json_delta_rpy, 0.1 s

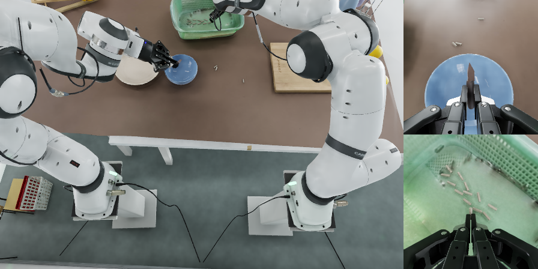R 693 -12 44, 18 42 -89, 80 -58 -11, 4. L 417 127 88, 7 -76 -65, -100 -10 1, 11. Camera -199 -11 923, 37 2 -93, 5 -100 0

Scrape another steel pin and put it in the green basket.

{"right": {"position": {"x": -0.1, "y": 0.4, "z": -0.2}, "rotation": {"roll": 0.2, "pitch": 0.0, "yaw": 0.0}, "grip": 0.23}, "left": {"grip": 0.00}}
